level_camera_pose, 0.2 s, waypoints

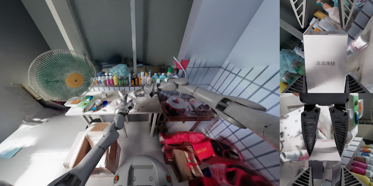R -28 484 601, -73 56 38, -53 -83 18, 46. L -110 546 619, 14 12 98, 54 82 -18, 65. Base. Camera 678, 0 62 78, 100 0 0
R493621400427556538447417518046 L472637405514512598554582482065 B500500500

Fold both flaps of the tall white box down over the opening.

R493621400427556538446418518021 L472636405514512598554582482063
